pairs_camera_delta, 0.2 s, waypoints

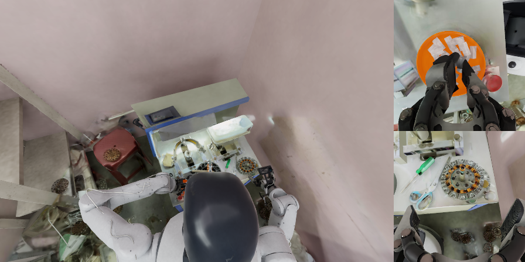R 373 259 1044, -21 -40 89, 97 -22 13, 121. L -87 378 1114, 39 40 83, 12 87 -48, 3. Camera 1184, 2 -48 -88

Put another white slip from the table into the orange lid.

R: grip=-3 | L: position x=+1 y=+0 z=+0 rotation rx=+0.0 ry=+0.1 rz=+0.0 grip=-3
